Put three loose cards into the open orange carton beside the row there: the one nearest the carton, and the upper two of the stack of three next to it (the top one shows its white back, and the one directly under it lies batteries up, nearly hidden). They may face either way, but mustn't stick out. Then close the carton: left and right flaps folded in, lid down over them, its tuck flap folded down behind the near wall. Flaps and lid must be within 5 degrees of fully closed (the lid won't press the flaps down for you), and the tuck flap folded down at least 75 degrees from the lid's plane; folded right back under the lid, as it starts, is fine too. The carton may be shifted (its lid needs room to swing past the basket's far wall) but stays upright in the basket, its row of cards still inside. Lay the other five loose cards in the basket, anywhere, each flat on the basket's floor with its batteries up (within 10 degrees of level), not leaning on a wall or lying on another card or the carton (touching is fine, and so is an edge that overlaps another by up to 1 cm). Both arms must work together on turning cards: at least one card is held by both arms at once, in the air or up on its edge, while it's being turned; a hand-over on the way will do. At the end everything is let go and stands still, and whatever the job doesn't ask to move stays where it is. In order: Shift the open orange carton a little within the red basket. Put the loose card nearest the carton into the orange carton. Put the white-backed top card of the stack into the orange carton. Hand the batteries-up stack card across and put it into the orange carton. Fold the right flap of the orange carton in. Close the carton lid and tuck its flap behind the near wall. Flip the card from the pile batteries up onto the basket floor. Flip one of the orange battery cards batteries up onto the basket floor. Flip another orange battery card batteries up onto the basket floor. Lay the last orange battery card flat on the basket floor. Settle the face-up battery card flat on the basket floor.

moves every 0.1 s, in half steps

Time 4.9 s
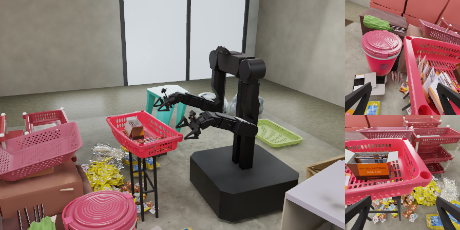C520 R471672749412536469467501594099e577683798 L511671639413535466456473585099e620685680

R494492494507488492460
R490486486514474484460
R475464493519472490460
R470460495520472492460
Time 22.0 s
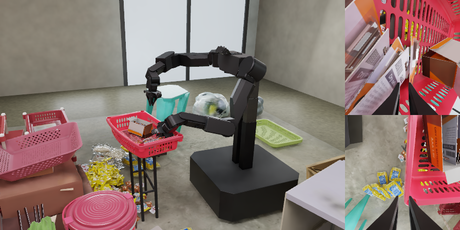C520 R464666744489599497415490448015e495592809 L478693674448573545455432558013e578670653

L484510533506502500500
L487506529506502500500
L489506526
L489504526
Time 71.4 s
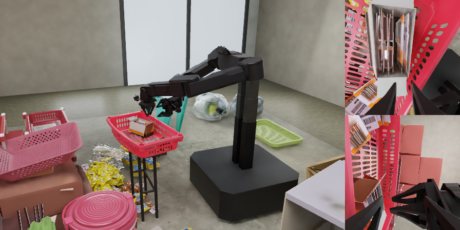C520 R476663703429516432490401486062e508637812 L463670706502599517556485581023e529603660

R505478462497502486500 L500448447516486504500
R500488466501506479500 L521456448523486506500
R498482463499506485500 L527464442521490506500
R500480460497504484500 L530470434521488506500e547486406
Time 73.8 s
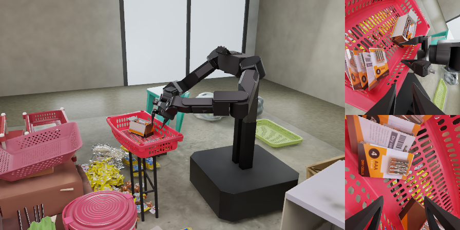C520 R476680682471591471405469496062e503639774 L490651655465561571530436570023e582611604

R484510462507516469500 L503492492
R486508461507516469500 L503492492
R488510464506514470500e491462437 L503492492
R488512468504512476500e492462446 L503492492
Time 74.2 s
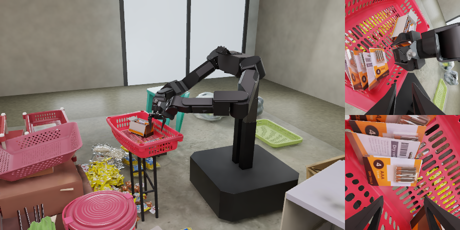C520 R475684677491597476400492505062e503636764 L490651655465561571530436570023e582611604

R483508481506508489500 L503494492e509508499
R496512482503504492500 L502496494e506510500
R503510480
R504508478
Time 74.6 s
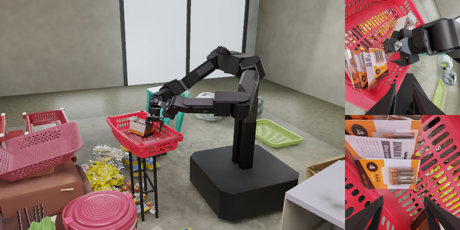C520 R473687677495598479400496508062e502633760 L490650654464560572530435569023e583612604

R503506480501500498500e495476477
R502504482e493474478
R495498485
R496498482
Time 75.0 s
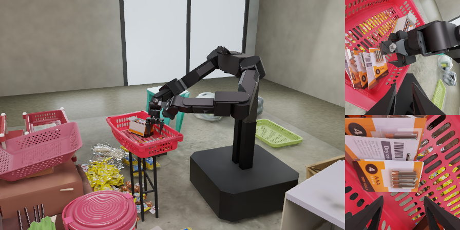C520 R473690676496598479400498509062e502632759 L490650654464560572530435569023e583612604

R500496481
R502492482
R502490484
R502490484
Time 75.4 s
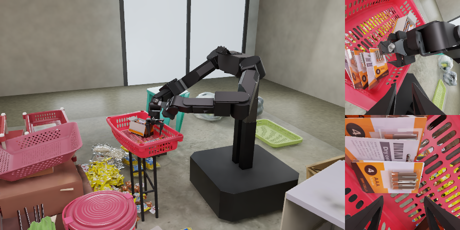C520 R473691676496598479400498509062e502631758 L490650654464560571530435570023e583612604

R502490484
R502490484
R502490484
R499488485
R496490492
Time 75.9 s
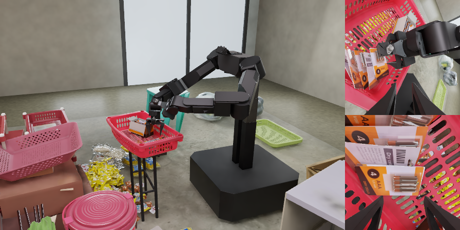C520 R474690674496598479400498508062e502631757 L490650654464560571530435570023e583612604

R496496499
hold
hold
R497516497502502501500
R496530494504504501500
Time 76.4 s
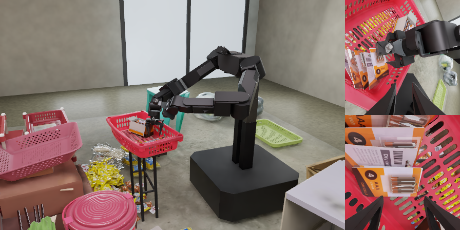C520 R473691673495598479400497509062e502631756 L490650654464560571530435570023e583612604

R499524496
R504522495
R499524496
R500528500
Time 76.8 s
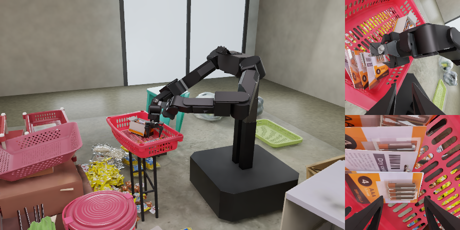C520 R472695672494598480401496510062e503631753 L490650654464560571530435570023e583612604

R503520499
R504518499
R505518498
R505522498
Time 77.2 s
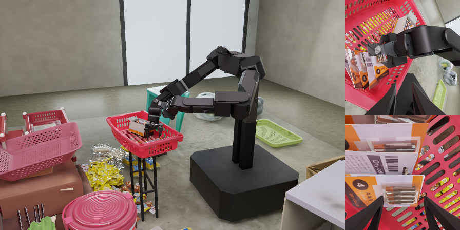C520 R472697672494598480401496510062e504630751 L490650654464560571530435570023e583612604

R507518498
R506516500
R504514499e501494492
R506512500
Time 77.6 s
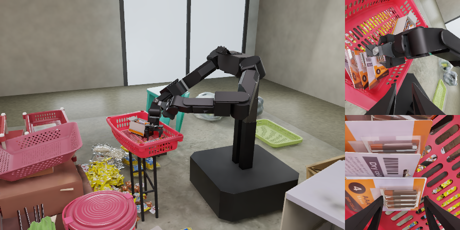C520 R471699671494598480401496510062e504630750 L490650654464560571530435570023e583612604

R506508502
R506506500
R506506500
R506508500
R506508500
R506508500
R506508502
R506508500
R506506502
R506506500
R506506500
R504504499
R504504499
R506504500
R506506500
R506506500501500498471
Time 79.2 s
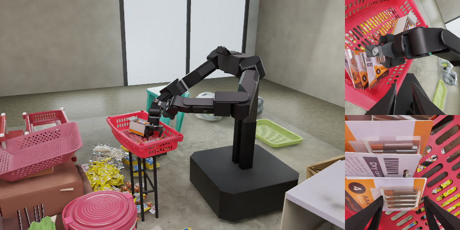C520 R472699671494598480401496509056e504629750 L490650654464560571530435570023e583612604

R506504500503500499471
R503506503502502501484
R504506501500500500489
R504504501499500497489
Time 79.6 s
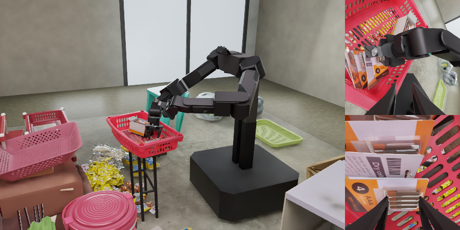C520 R472699671494598481401495510045e504629749 L490650654464560571530435570023e583612604

R504504501501500498489
R501504503
R503506503
R503506503
R503506503
R492486499
R482466496
R471440498491504501490
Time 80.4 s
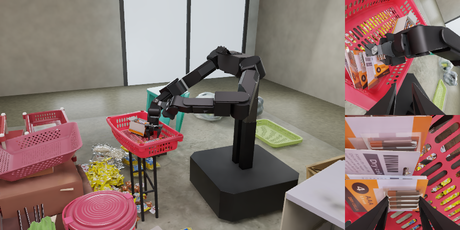C520 R470697671494598482401496510045e503628749 L490650654464560571530435570023e583612604

R467418499483508505490
R478440501486504503490
R474442518483506507490
R476432525476510506490
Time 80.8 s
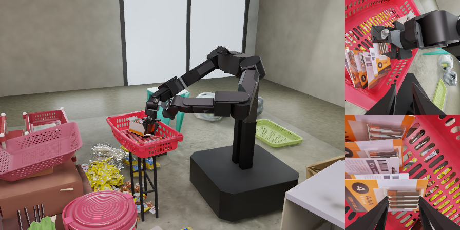C520 R466686671490596473401494516045e501626755 L490650654464560571530435570023e583612604

R482428527475506506490
R483434530475508504490
R491436524473508503490
R493436525475508504490
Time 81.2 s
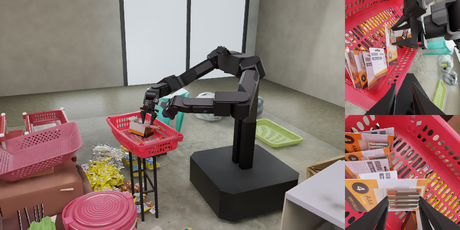C520 R462673675484590460403493524045e498628768 L490650654464560571530435570023e583612604

R497440531476506508490 L485498524
R504446531478504509490 L474498544
R511458529482502508490 L470494559
R507470522487502508490 L477492553499506502500
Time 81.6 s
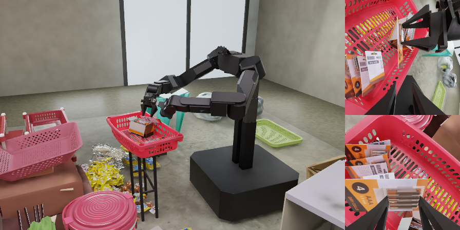C520 R462664679478583449404492528045e498630778 L487651660464560571528434570023e579614606

R512476519490500509490 L481490536
R514482520492498510490 L480490525e481508512
R515486523493498508490 L480486527e479508512
R511488523495500509490 L480484531
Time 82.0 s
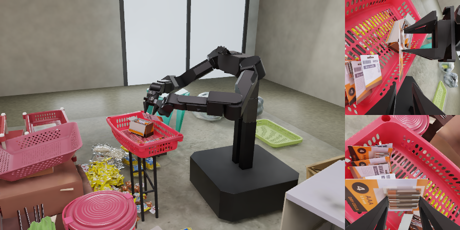C520 R464661680473580446405487528045e499632781 L484651664465561571529435571023e576615608

R510488520495500507490 L486492522
R508490518496500505490 L488494515
R508492518495500507490 L488496517
R510492520495498507490 L487496519
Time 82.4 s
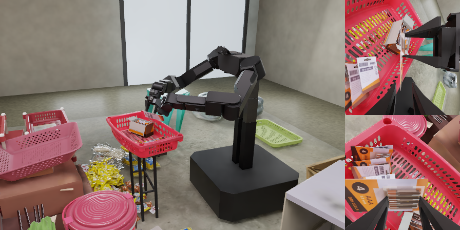C520 R466659681471577444405484528045e499633784 L483651667465561571529435570023e574616609

R512494521496498505490 L487494519
R504496518 L491496514
R501496515 L494494506
R499498515 L494494504
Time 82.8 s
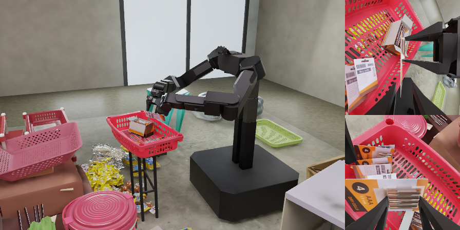C520 R467659682470576443405483527045e500634785 L482651669465561571529435570023e573616609

R499498515 L495494502
R499498515 L495494502
R497498514 L493494502
R496498516 L493494502
R498498512 L495494502
R498498510 L494494504
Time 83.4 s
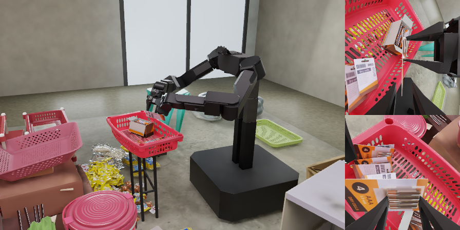C520 R467659683470576443405483527045e500634786 L482651669465561571529435570023e573616609

R499498508 L495494502
R498498510 L493494502
R498498510 L493494502
R498498510 L495494502
R497500509 L494494504
R497500509 L495494502
R497500508 L493494502
R498500506 L493494502
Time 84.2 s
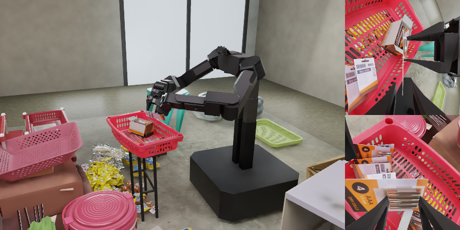C520 R467659683470576443405483527045e500634786 L482651669465561571529435570023e573616609

R498498506 L495494502
R498498506 L494494504
R498498506 L495494502
R498498506 L493494502
R498498506 L493494502
R501500504 L495494502
L494494504
L495494502
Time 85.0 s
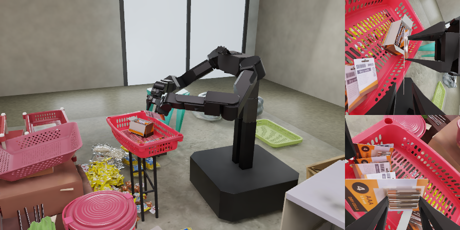C520 R467659684470576443405483528045e500634787 L482651669465561571529435570023e573616610

L495494502
L495494502
L487506512504500501500
L482516521506502500500
L484514522
L487520519
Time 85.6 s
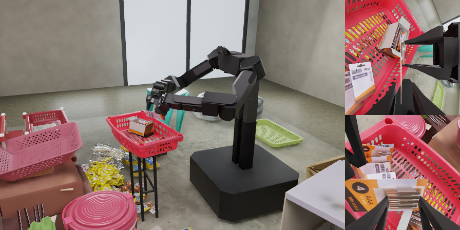C520 R467659684470576443405483527045e500634787 L480651672465559573531434568023e570617611

L491520514
L490520516503500499500
L492518516
L493518514
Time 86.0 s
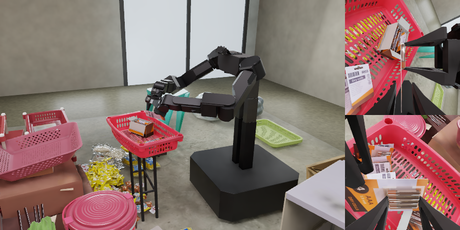C520 R467659684470576443405483528045e500634787 L478653674465557574531433567023e569619613

L493516512
L493518514
L495520515
L495518513
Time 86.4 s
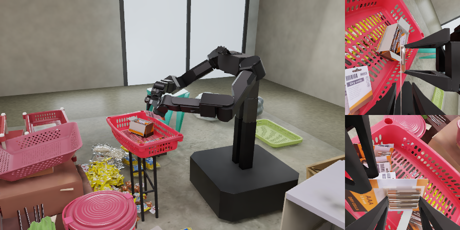C520 R467659684470576443405483528045e500634787 L477654676465557574531433567023e568620614

L497514508
L499512504
L499512504
L499510504
L499510504
L499510504
L499510504
L499510504
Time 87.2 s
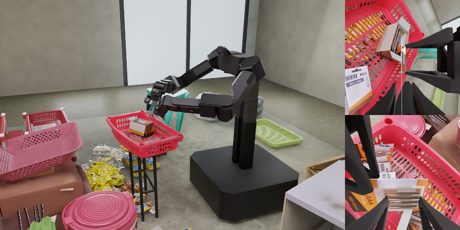C520 R467659684470576443405483528045e500634787 L477655676465558574531433567023e567620614

L499508504
L499506504
hold
hold
hold
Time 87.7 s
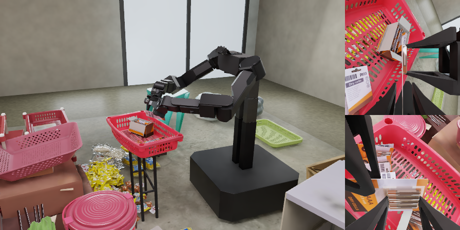C520 R467659684470576443405483528045e500634787 L477656676465558574531433567023e567620614

L500502500501500498477
L500502500500500500477
L500500500500500500490
L503498503
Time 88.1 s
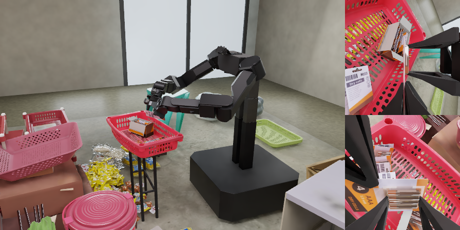C520 R467659684469576443405483528045e500634787 L477656676465558574530433567002e567620614

L501498503
L503498503
L501498503
L501498503
L501498503
L501498503
R500502500500500500519 L501498503
R498500499500500500519 L501498503
R498500499500500500514
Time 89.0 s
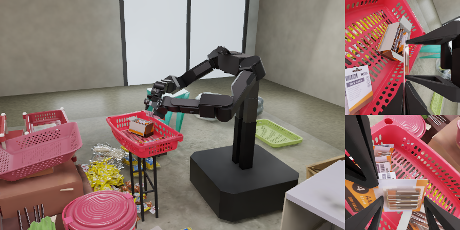C520 R467659684469576443405483528062e500634787 L477656676465558574530433568002e567620614

hold
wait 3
R508482513
R516462527
R509464552497504497500 L487490525494502504499
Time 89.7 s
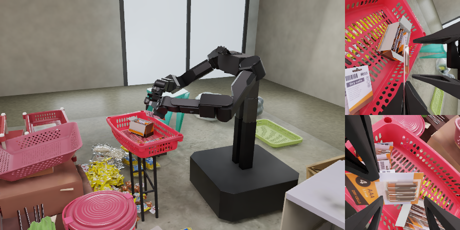C520 R468655688469576443406483529062e500634791 L476657676465559573530433568002e566620615

R502478565496506494500 L474484548487506506499
R496498575497508490500 L468476571482512508499
R502506554498506493500 L470464555488510510499
R501500551496506492500 L472466537487508512499
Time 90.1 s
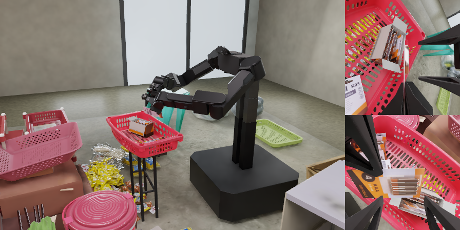C520 R466654700470577444407489535062e503634802 L472655687467563570536440571002e558618621

R504494554495506492500 L475482529481506510499
R496496575497510490500 L472482541480506510499
R499502557498506493500 L475478540486508510499e467488526
R499498551498504495500 L478482530485508512499e475490523
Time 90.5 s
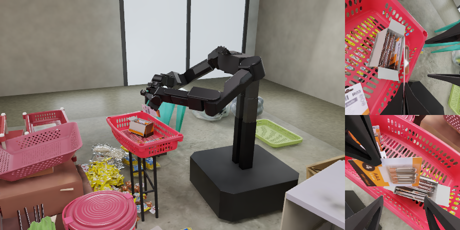C520 R465654713471578444409495540062e506634812 L469655695467570564543451576002e552616625

R504496554497506490500 L479494518481504510499
R496498575497510490500 L477494523479506512499
R497500556498506493500 L480486520483506511499
R498502552498506493500 L478488526481508510499
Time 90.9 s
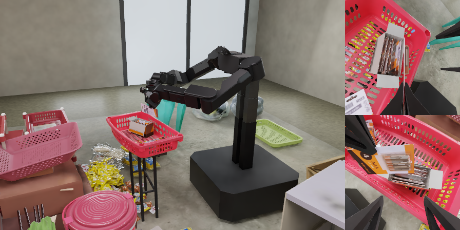C520 R463654725472578444411501546062e510632822 L466655700466575557549463579002e548614630

R502498554495506490500 L474496525474508514499
R499500557498506493500 L475492527477508511499
R496500545499506496500 L476490538474512512499
R505498523 L469494533469510516499
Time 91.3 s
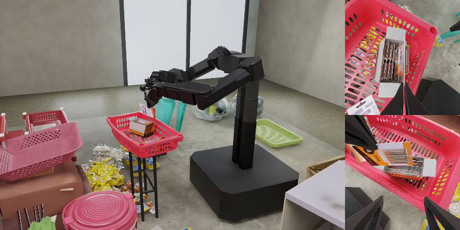C520 R462654734473579444413505550062e513631828 L463657707463581545557481580002e542611636

R506500513499500497500 L476492525479506512499e475484534
R506500506 L481494523483506511499e481490529
R507498498 L479504512484504509499
R508498496 L480506514485504507499
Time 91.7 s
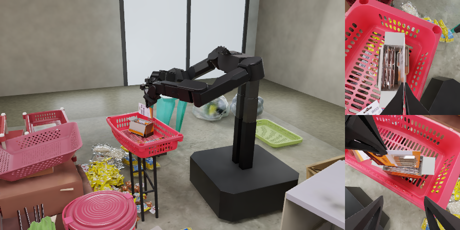C520 R462654736473579444413506550062e514631829 L460659712461584538561493579002e538610642

R508498496 L483506511487504506499
R508498496 L487500502494502506499
R508498496e499490504 L484502490494498506499
R505500498e498490506 L487504489494498504499
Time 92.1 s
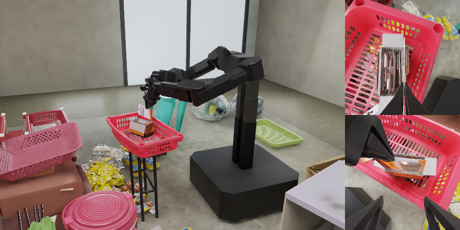C520 R463654735474578444413507550062e514630830 L459661714460585535563498578002e536609645

L491504495
L492506497
R499496497 L493508495
R499496497 L494504494
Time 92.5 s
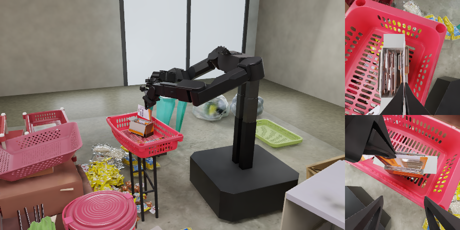C520 R463655736474579444413507550062e514630830 L458662714459584535563499578002e536609646

R499494497 L494502494
R498494499 L496502494
R498494499 L496502494
R498494499 L497500497
R498494499 L497500497
R498494499 L497500497
R498494499 L497500497
R498494499 L497500497
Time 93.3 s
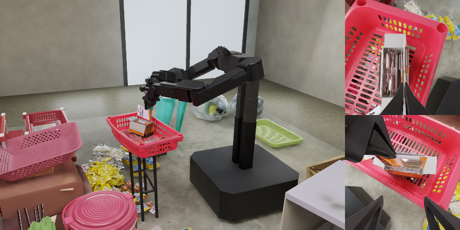C520 R463654736474579444413507550062e514630830 L458662714459584534563499578002e536609646

hold
hold
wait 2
L501508503
L504518508501500503499
